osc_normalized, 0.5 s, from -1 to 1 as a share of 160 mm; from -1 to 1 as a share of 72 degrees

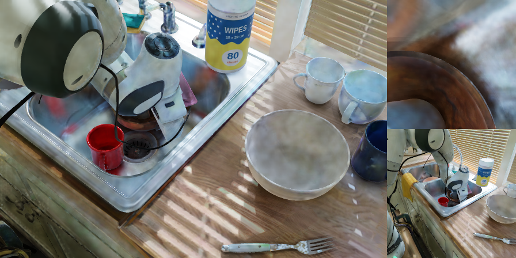R 577 148 54, 12 27 -96, -41 -87 -29, 35. Camera 62 -380 900, 51 39 -77, 61 -79 0

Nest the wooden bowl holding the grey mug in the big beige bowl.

[0.001, 0.001, -0.004, 0.000, 0.000, 0.000, 0.26]
